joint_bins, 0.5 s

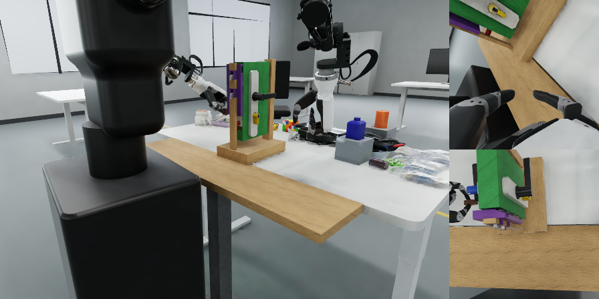R joints 102 -32 -60 75 30 15 -19, 405 -235 167, -18 77 -61, 57 -42 -70, 22, tips -3 115 203, -4 158 209, -13 120 143, -34 125 145, -52 130 146. L joints -75 40 23 -103 42 35 23, 407 127 155, 5 -66 -75, 99 13 -5, 10, tips 11 121 204, 12 152 207, 20 120 144, 41 126 145, 59 131 145. Camera -231 -769 348, 55 78 -30, 81 -58 -1

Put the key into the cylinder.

128 128 128 128 128 128 128 64 128 128 128 128 128 128 128 128 128 128 128 128 128 128 128 136 125 114 129 137 123 141 0 128 128 128 128 128 128 128 128 128 128 128 128 128 128 128
